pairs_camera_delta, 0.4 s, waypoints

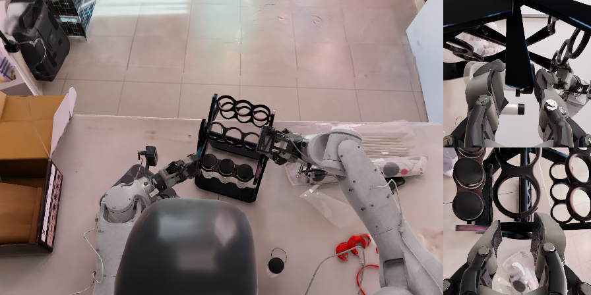R 127 -7 1054, -65 -7 76, 28 -95 15, 35. L -84 44 1128, 81 -48 34, 4 -53 -84, 32. Camera 1241, 2 -49 -87

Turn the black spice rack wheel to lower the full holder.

R: position x=-1 y=+0 z=+2 rotation rx=-0.3 ry=+0.0 rz=-0.1 grip=-19 | L: position x=-1 y=+1 z=+0 rotation rx=+0.0 ry=+0.0 rz=-0.1 grip=+23
